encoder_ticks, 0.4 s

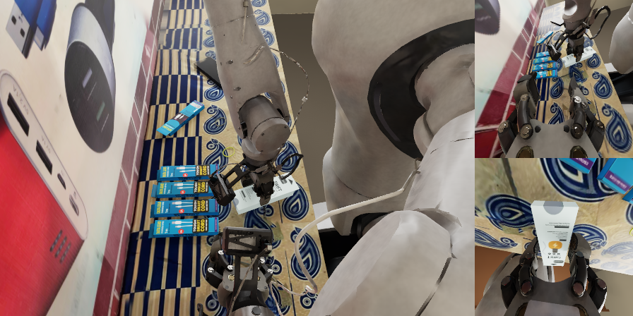R joints -159 101 126 -109 92 35 -5, 207 -15 38, 0 -1 -100, 36 -93 1, 59. L joints 149 40 -88 -103 48 2 66, 275 206 198, 10 -95 -29, -97 -3 -22, 57. Camera 288 519 797, -4 -65 -76, -100 5 0
237,3200,3480,809,3100,2443,1995,59,3739,2502,1046,879,2596,2068,2795,57

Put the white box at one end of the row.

291,3189,3462,786,2913,2402,2120,51,3739,2502,1046,879,2596,2068,2795,58
